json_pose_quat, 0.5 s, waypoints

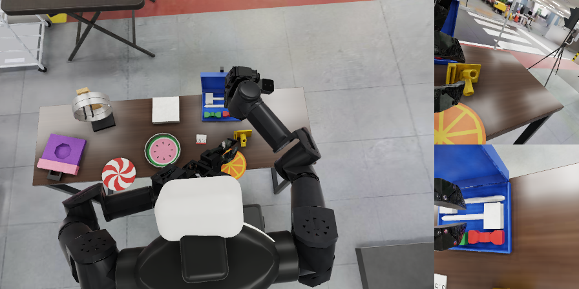R 585 -112 73, 10 22 -97, -99 12 -8, 22. L 393 -128 93, 54 -72 -43, -61 1 -79, 30. Camera 38 -32 1269, 30 -2 -95, -11 -99 -1
{"right": {"position": [0.585, -0.112, 0.073], "rotation": [0.111, -0.662, 0.740, 0.046], "gripper": 0.022}, "left": {"position": [0.393, -0.128, 0.093], "rotation": [0.037, -0.461, 0.709, -0.533], "gripper": 0.030}}

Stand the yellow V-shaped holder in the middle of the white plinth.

{"right": {"rotation": [0.111, -0.662, 0.740, 0.047], "gripper": 0.023}, "left": {"position": [0.415, -0.159, 0.067], "rotation": [0.035, -0.461, 0.711, -0.530], "gripper": 0.031}}
